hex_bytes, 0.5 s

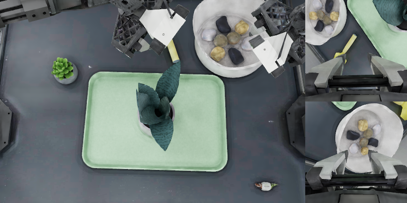R 261 639 337, -24 94 24, -64 -34 69, 44. L 8 604 335, 39 92 3, -58 26 -77, 47. Camera 791, 1 96 28, 100 -1 0

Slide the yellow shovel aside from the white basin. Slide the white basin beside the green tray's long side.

5B481284A9C87D93B24BF6CD636A68677810AEA439
